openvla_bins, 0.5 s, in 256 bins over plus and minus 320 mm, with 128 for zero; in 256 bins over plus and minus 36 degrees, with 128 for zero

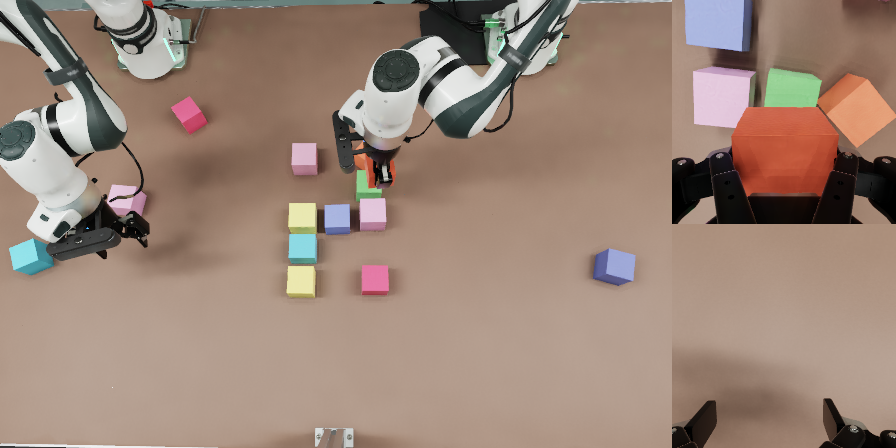R -466 58 967, 10 55 83, -96 27 -6, 88. L 92 -122 982, 1 30 95, -13 -94 30, 60. Camera 1027, -3 -33 -94

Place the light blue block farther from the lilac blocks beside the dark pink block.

74 130 129 111 127 108 255 101 108 140 128 134 146 58
